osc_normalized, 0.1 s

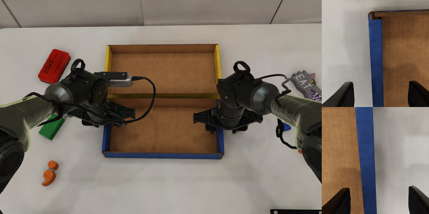R 281 -157 45, -3 -2 -100, -1 -100 2, 49. L 298 147 51, 3 0 -100, -3 -100 0, 50. Camera -9 -11 857, 40 2 -92, 0 -100 -2

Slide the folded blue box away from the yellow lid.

[-0.001, 0.001, -0.002, 0.000, 0.000, 0.000, 0.01, 0.000, 0.000, 0.000, 0.000, 0.000, 0.000, -0.01]
